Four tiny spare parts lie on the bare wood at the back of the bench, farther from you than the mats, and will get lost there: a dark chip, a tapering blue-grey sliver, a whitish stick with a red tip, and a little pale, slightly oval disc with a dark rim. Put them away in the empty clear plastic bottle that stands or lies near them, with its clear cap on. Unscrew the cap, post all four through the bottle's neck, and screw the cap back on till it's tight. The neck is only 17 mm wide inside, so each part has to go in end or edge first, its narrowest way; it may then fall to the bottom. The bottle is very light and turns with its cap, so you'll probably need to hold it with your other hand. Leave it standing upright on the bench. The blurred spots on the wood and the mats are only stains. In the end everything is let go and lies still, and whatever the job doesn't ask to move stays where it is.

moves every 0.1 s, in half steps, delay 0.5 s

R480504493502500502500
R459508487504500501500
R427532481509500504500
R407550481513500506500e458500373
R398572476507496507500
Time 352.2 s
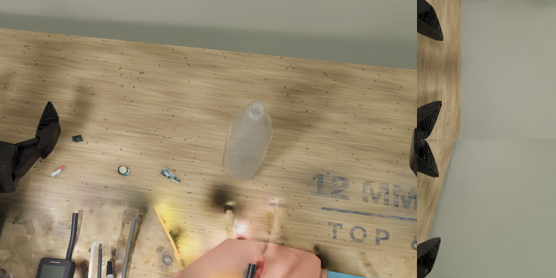C564 R584656336473527592596498529092e573685217 L439692359511527596599499489093e433686213

R400578476503492504500
R397578482501488504500e506480422
R395578485499484504500e518482444
R399578490496480501500
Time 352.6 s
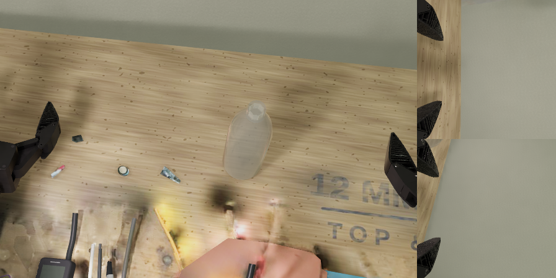C564 R572659334473517595596498527092e566686206 L439692359511527596599499489093e433686213

R398576497494480499500
R410562507494480499500
R419550513494478501500e556502537
R448528518496484499500e568500540
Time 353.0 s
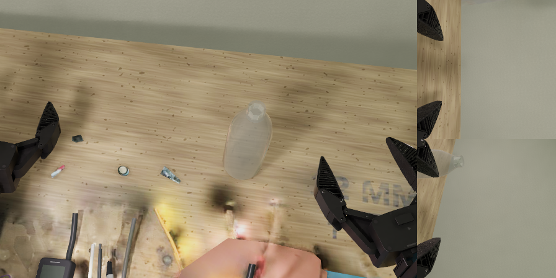C564 R554670331468513594595498533092e565683189 L439692359511527596599499489093e433686213

R471518518497490496500
R484506511
R494504503e514498508
Re515498503
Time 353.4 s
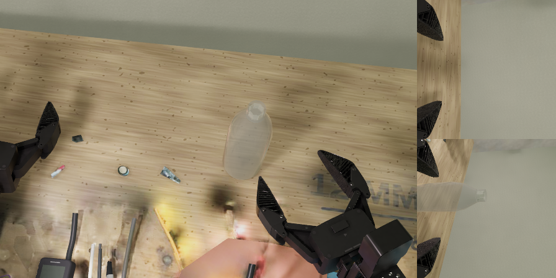C564 R533685331453516587588500547092e569683189 L439692359511527596599499489093e433686213

hold
hold
hold
hold
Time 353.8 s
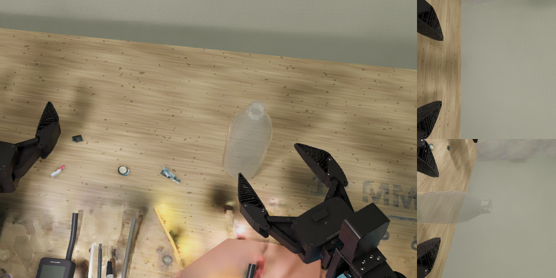C564 R530687334450518585586500551092e576683194 L439692359511527596599499489093e433686213

R489504518
R480506534
R481504532e522502541
R484504525e531498535
R488506521
R485504517
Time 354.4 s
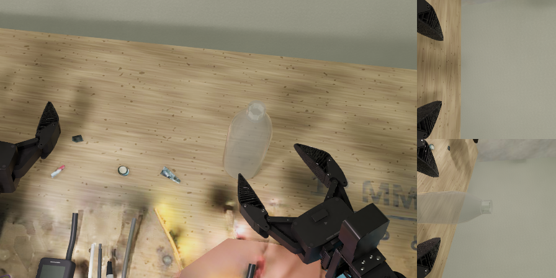C564 R529688334450518585586500551092e577683195 L439692359511527596599499489093e433686213

R491502516
R492502514e520496521
R494502509e526494518
R493504507
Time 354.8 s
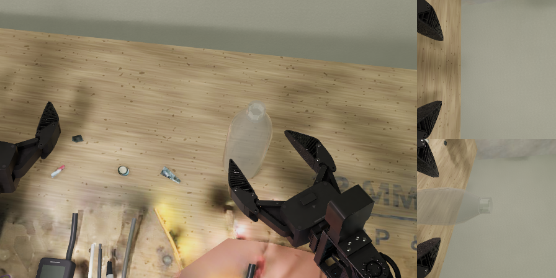C564 R526689341450518585586500551092e580683202 L439692359511527596599499489093e433686213

R492504510
R494502511
R495500507500500500460
R498498502500500500460e509498506
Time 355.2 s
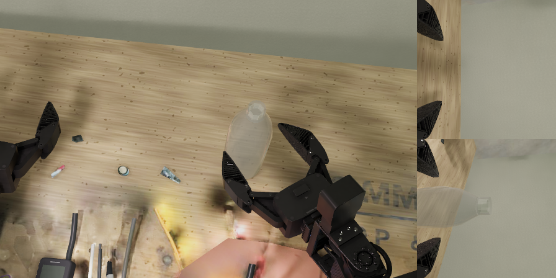C564 R524689343450518585586500551092e581683205 L439692359511527596599499489093e433686213

R500500500500500500466e511496504
R500500500500500500483
R500500500500500500488
R500500500500500500488
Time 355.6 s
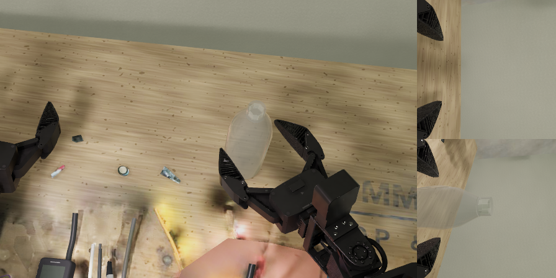C564 R523690345450518584586500551090e583683207 L439692359511527596599499489093e433686213

R498500500500500500488
hold
hold
hold
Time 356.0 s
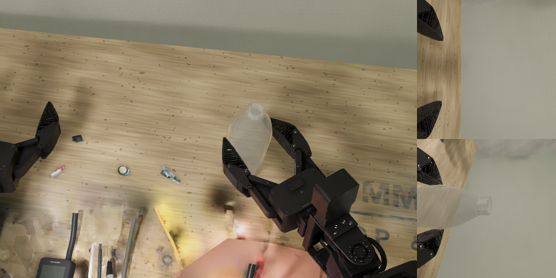C564 R523690345450518585586500551066e584683208 L439692359511527596599499489093e433686214

hold
R500492502 L512506510494504509460
R500486502 L524512522488508521460
R498474513502500498490 L544510539477518541460
R494466521505502493490 L560516548468526557473e427446633
R491466528510504488490 L571500554468536559488e431418657
R487476529509504484490e509496539 L569498552466540559500
R486486533509504482490e510494543 L568490548470544556500
R486488535511502482490 L571484544471548552500
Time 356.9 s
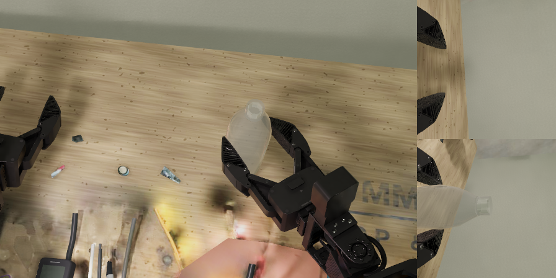C564 R523689346450519584586499551065e584683210 L443697362511540591598513482055e428682225

R486494535509504482490 L561474535474548547500
R488496537509504480490 L560462530477550543500
R484496535507504480490 L555452520482552536500
R484498535507504482490 L555446514483556532500
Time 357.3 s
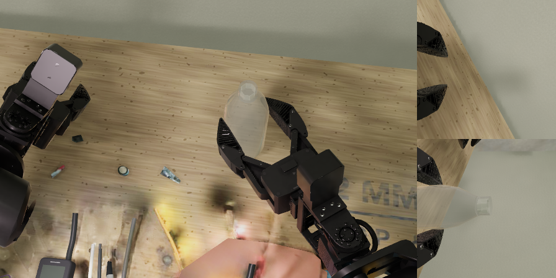C564 R522684351455519587587489548065e584683216 L457698370514563576580538454044e419667250

R484498535509504482490 L547442503487558527500
R486502535507504480490 L544436496492558522500
R484502535507504480490 L539434489495558515500
R484502535507504482490 L538434485498560511500
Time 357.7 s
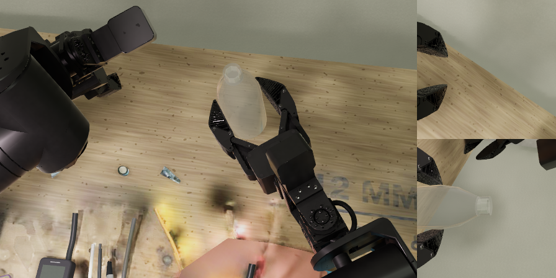C564 R519683360461520590586471543065e583681225 L474692375518583554538544419044e421639273

R487508531505504483490 L535432479501562508500
R489508527505504485490 L531434478505562505500
R491506518504502489490e500490524 L532436474510564500500
R494506509501500494490e507490517 L535436471513566495500
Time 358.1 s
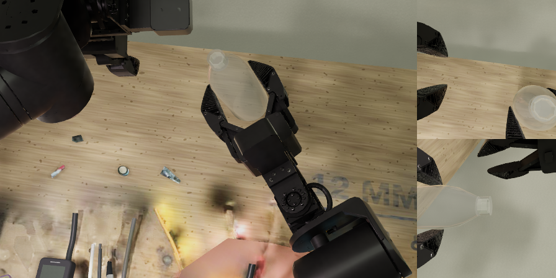C564 R517683367467520592582457538065e581680233 L486680373526590536492539408044e423623279

R499502504 L538454473515558493500
L541472478517552491500
L530496488513536494500
L516512501508520497500
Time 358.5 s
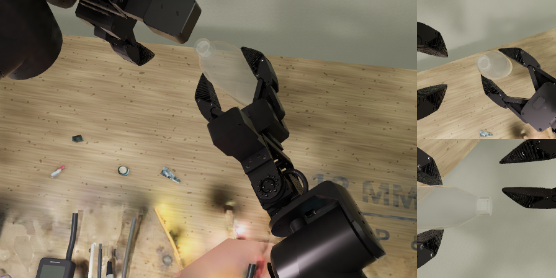C564 R515685372472520594578448534065e579679238 L493669368536590525453540421044e423616279

L507512503504510499500
L502506502
hold
hold
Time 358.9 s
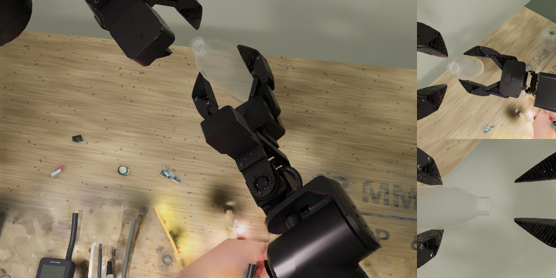C564 R515685373472520594577447534065e579678240 L501660362549586517428550452044e426614280

hold
hold
L507512505
L512520508
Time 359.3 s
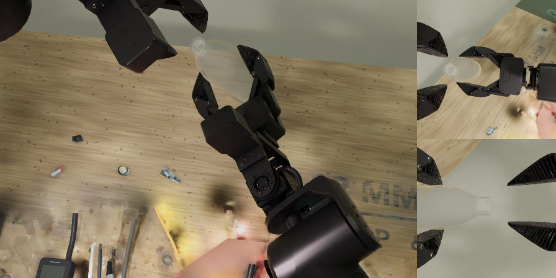C564 R515685373472520594577447534065e579678240 L503662362551585516426552458044e429615281

L513520506
L511516504
L509514504
L509514502
L509512502
L507510503
L506508501
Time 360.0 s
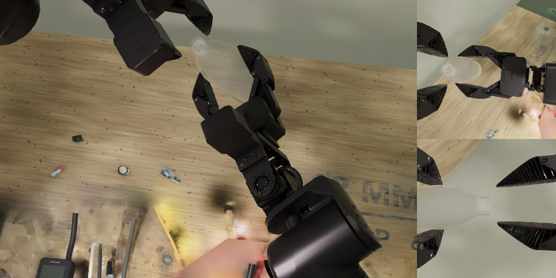C564 R515685373472520594577447534065e579678240 L505665364551585517426552458044e432615282

L506510501
L504508501500500498466
L502504500500500500466
L500500500500500500475
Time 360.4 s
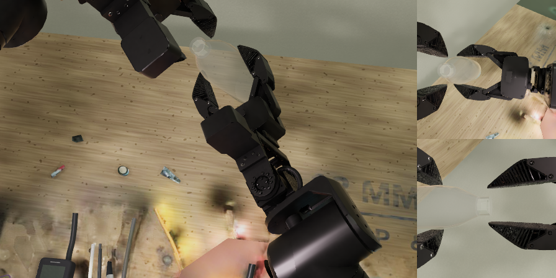C564 R515685373472520594577447534065e579678240 L506667365551585516426552458044e435616282

L500498500500500500486
L500498500500500500486
L500498500500500500486
hold
